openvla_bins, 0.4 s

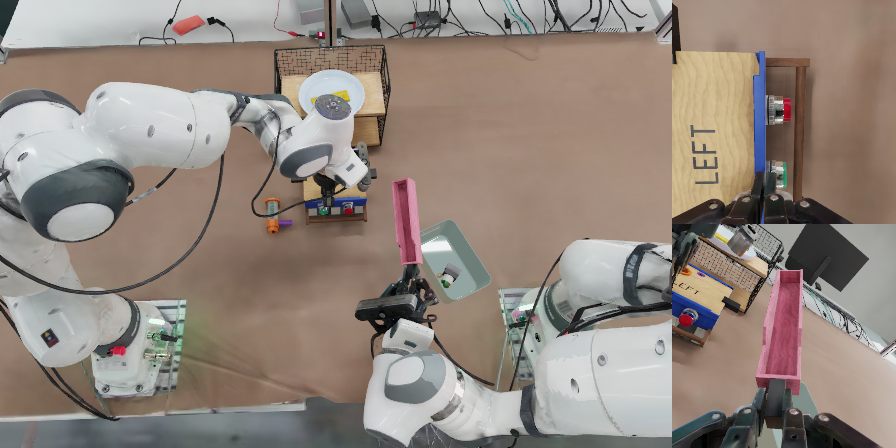R 168 109 881, 28 -68 67, 82 -20 -54, 15. L -26 -64 1056, -5 44 90, 8 90 -43, 0. Camera 1055, -1 -40 -91

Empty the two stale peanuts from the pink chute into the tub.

88 141 125 96 110 137 1 128 128 128 128 128 128 0
